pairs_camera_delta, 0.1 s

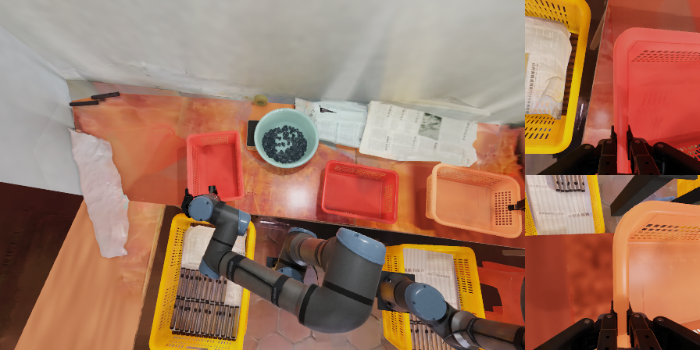R 963 127 990, -29 21 93, -94 -25 -24, 12. L -195 107 1097, -2 1 100, -10 -100 1, 13. Camera 1231, 0 -27 -96

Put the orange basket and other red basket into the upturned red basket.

R: rotation rx=+0.0 ry=-0.1 rz=+0.0 grip=-12 | L: position x=+3 y=-3 z=-26 rotation rx=+0.2 ry=-0.2 rz=+0.0 grip=-13
